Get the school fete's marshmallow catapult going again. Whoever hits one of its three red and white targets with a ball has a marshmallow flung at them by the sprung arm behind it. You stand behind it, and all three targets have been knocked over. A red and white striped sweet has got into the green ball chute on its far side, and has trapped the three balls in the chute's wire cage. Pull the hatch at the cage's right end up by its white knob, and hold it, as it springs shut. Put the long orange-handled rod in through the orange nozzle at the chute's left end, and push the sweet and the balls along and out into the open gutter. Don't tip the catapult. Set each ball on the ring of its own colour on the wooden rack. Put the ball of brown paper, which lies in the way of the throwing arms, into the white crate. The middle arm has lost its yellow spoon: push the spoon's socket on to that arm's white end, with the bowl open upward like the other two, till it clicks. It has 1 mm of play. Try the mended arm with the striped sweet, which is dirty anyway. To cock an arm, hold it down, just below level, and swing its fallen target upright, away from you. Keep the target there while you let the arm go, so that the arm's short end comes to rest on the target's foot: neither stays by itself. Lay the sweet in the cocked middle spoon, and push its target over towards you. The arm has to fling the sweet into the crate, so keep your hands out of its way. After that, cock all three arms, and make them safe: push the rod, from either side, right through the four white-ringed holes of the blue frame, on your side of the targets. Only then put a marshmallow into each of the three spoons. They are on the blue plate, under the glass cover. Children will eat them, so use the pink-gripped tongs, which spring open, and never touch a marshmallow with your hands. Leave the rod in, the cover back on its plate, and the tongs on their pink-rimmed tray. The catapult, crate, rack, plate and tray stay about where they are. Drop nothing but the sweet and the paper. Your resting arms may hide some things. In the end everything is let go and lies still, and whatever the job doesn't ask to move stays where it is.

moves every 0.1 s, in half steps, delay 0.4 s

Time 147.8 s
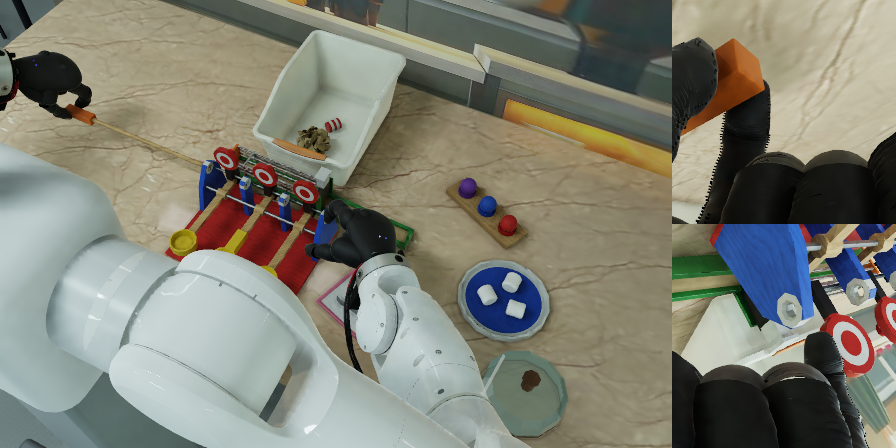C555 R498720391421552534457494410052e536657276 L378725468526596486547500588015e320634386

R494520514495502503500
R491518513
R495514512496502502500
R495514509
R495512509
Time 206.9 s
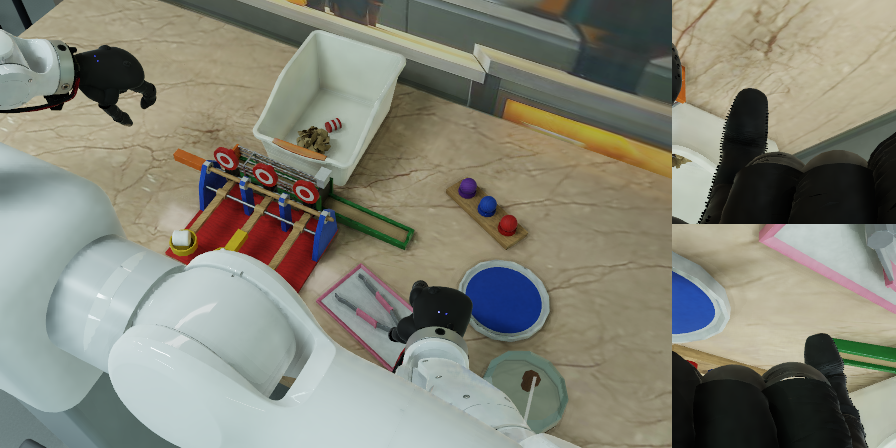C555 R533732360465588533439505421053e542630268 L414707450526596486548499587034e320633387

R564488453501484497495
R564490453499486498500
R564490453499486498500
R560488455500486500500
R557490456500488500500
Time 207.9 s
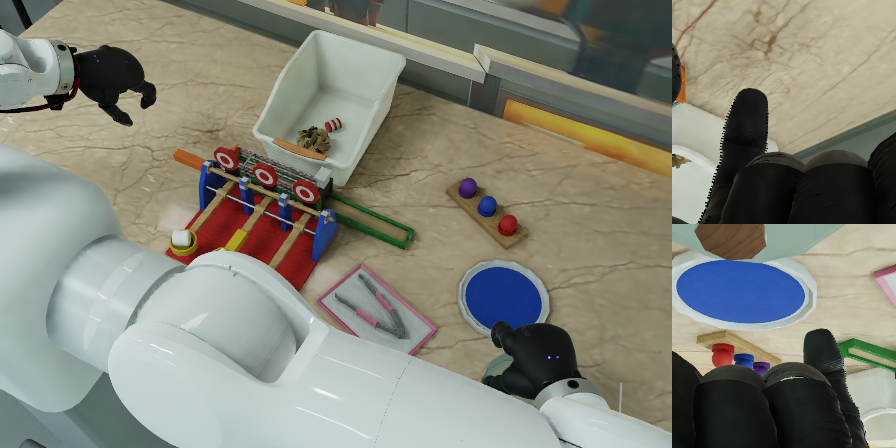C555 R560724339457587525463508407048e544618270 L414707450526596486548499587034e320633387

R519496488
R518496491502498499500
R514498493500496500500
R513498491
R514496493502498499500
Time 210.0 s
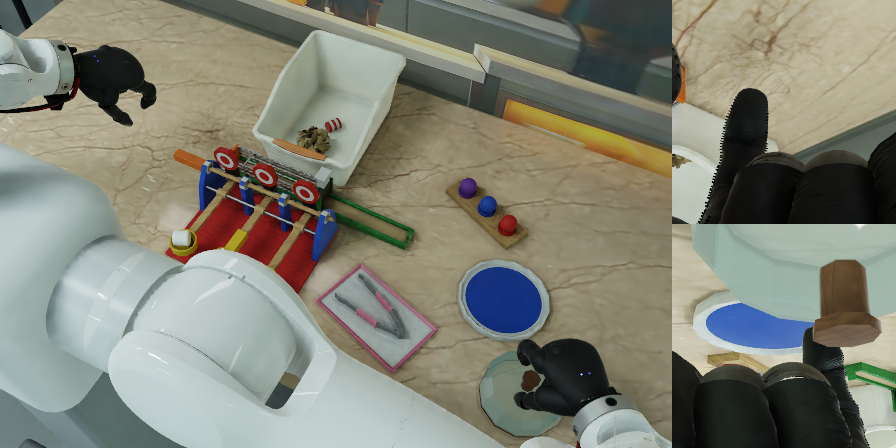C555 R570732337454586522471509405030e541636269 L414707450526596486548499587034e320633387

R502492499
R499482498
R499466498
R498456496
R498450496
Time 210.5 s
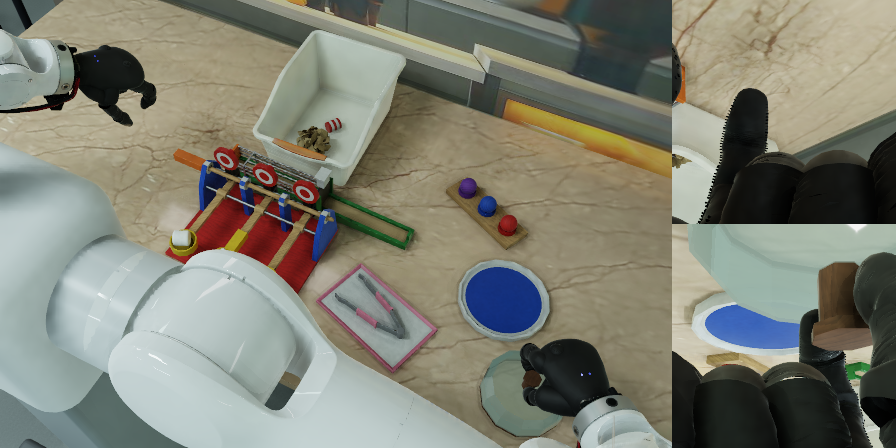C555 R571732337454586522471509405017e541636269 L414707450526596486548499587034e320633387

R496448497
R496470497
R498490496
R496500497
hold
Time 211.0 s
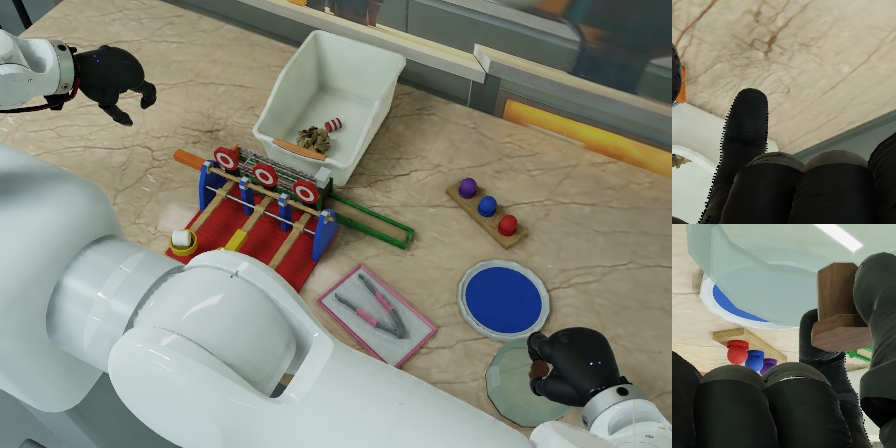C555 R571723338454586523471510405017e543627269 L414707450526596486548499587034e320633387

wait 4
R499502530
R498504559
R498498581
R500494558
R500494558
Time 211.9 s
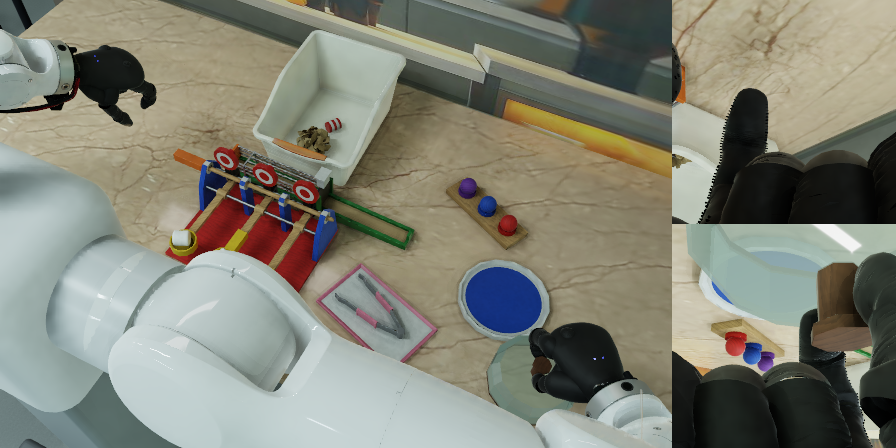C555 R571720338454586521471508405017e543623269 L414707450526596486548499587034e320633387

R500502567
R501498582
R502494559
R504494558
R503500565
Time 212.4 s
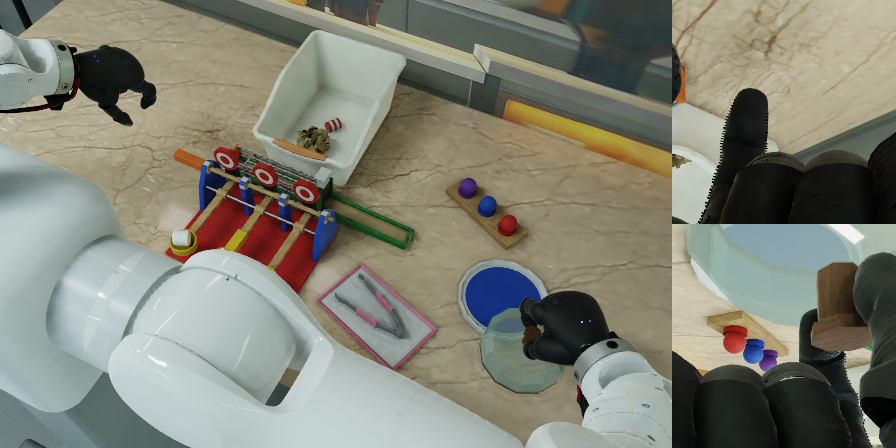C555 R570722351454586520472507404017e543631270 L414707450526596486548499587034e320633387

R501496582
R502494559
R502504557
R504518563
R498512550
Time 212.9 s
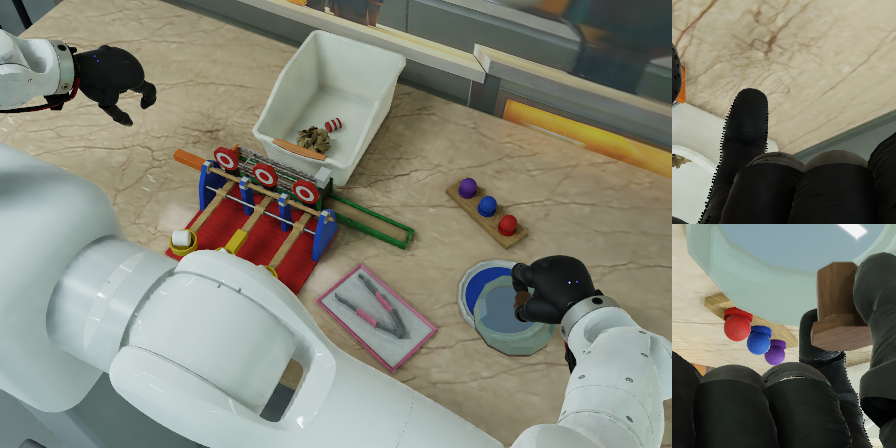C555 R570723367454586520472507404017e542643274 L414707450526596486548499587034e320633387

R499516525
R504532503
R501532502
R499524503
R500510504500500500527
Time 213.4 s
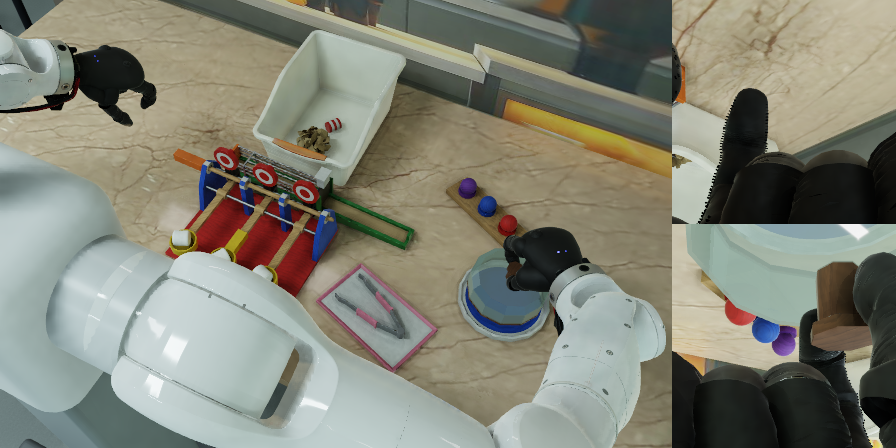C555 R569725379454586522472509404017e540652282 L414707450526596486548499587034e320633387

R501504502500500500527
R501502502500500500517
hold
hold
hold
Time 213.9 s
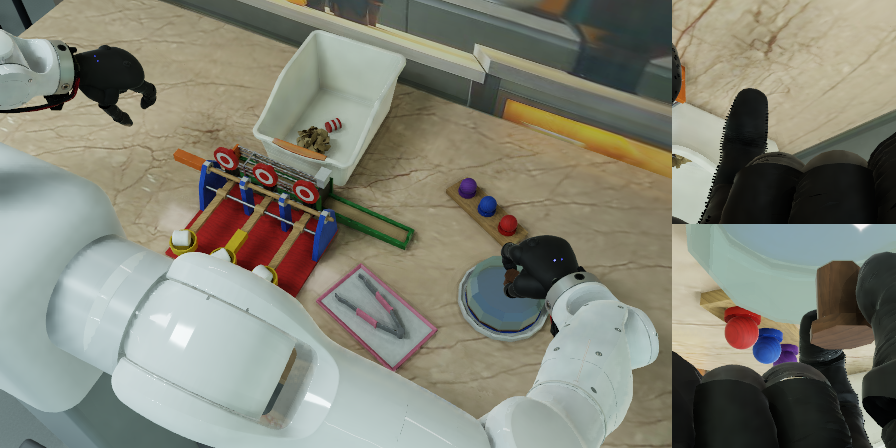C555 R570730379454586522472509404026e539656285 L414707450526596486548499587034e320633387

hold
R503472496
R505444493
R526442476
R540458460
R544468458
R531478473
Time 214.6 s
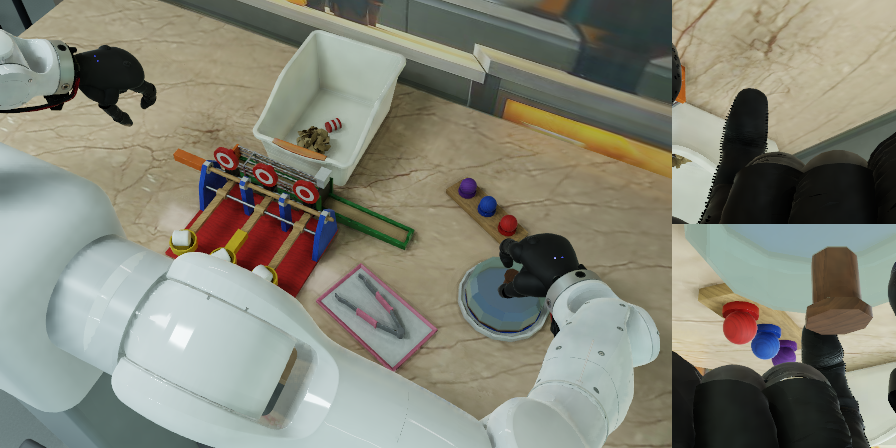C555 R569727379453586522471509405036e540654284 L414707450526596486548499587034e320633387

R525482479e509476496
R523484480e508478498
R529484477
R522486482
R515488486
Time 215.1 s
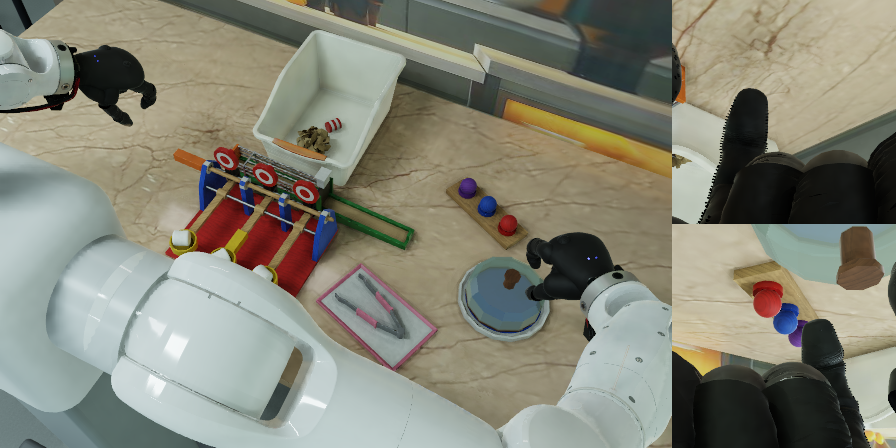C555 R577719372454586522472509404036e542647280 L414707450526596486548499587034e320633387

R513490489
R513492489
R513492489
R513490491
R512490492
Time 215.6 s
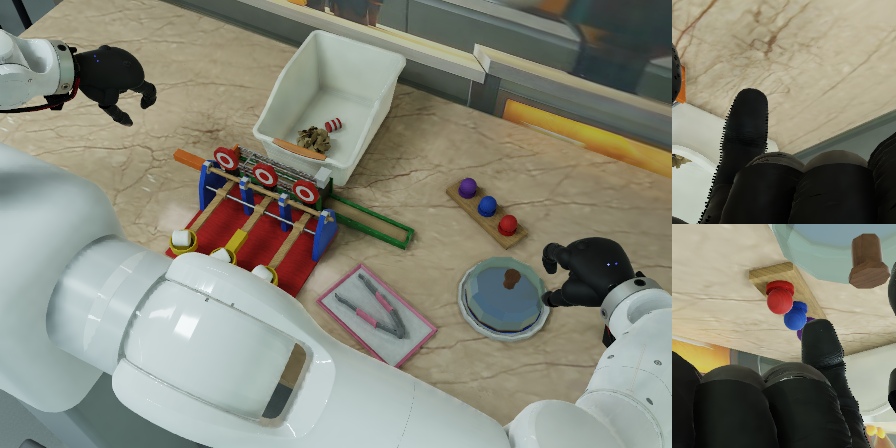C555 R581716368454586521472509404036e543644279 L414707450526596486548499587034e320633387

R509494496
R506496499
R503496501e504490503
Re503490501
hold
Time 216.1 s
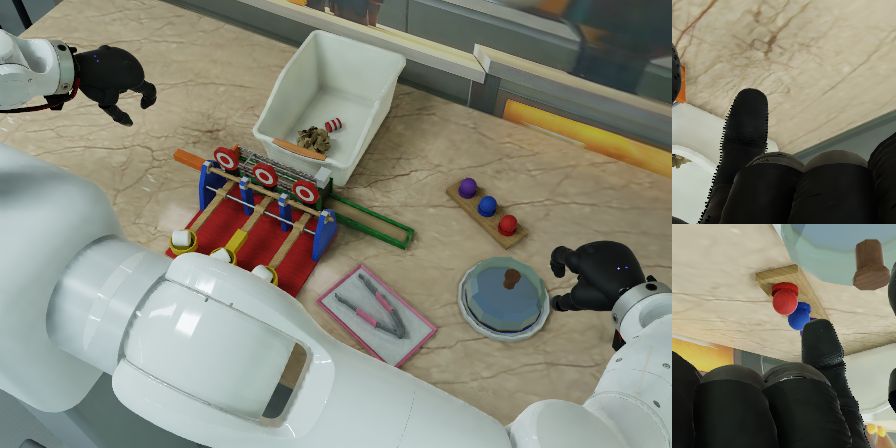C555 R583714365454586521472509404036e543643279 L414707450526596486548499587034e320633387

hold
hold
hold
hold
hold
